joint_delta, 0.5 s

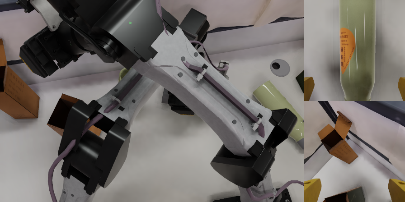R joints 44 117 138 -65 -10 10, 355 147 335, 39 61 -69, 67 -70 -24, 76. L joints -44 131 117 -68 20 67, 309 -138 93, -14 -33 -93, -93 37 1, 93. Camera 46 18 802, 34 -6 -94, -18 -98 0

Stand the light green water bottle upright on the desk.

R500500500500500500501 L470535419598496471501
